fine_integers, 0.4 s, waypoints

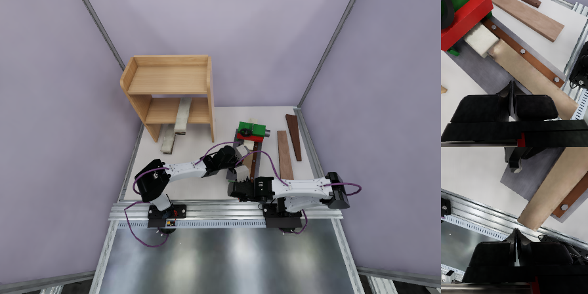R 64 -80 120, 46 24 -86, 34 -94 -8, 0. L 227 -88 119, 40 -74 -54, -88 -48 1, 0. Camera -180 11 964, 52 1 -85, -1 -100 -1
6418,-7985,12004,-28346,-4616,-7562,0,22697,-8832,11914,20624,-12112,11209,0

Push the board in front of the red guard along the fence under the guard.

6422,-7977,12226,-28316,-4566,-7504,0,22539,-8430,11739,20674,-12168,11073,0
